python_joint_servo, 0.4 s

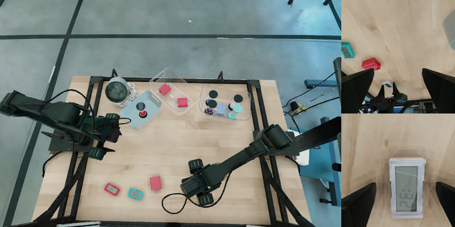R joints 31 121 85 -49 1 15, -198 -106 16, -3 8 -100, 97 24 -1, 65. L joints -13 55 53 -62 0 0, -53 251 175, -10 -41 -90, 97 -25 0, 69. Camera -262 24 935, 41 0 -91, 2 -100 1
right.servo_j([0.545, 2.114, 1.477, -0.852, 0.015, 0.269])
right.gripper.move(0.065)
left.servo_j([-0.224, 0.966, 0.918, -1.084, 0.000, 0.008])
left.gripper.move(0.069)

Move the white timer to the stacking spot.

right.servo_j([0.545, 2.114, 1.477, -0.852, 0.015, 0.268])
right.gripper.move(0.025)
left.gripper.move(0.070)
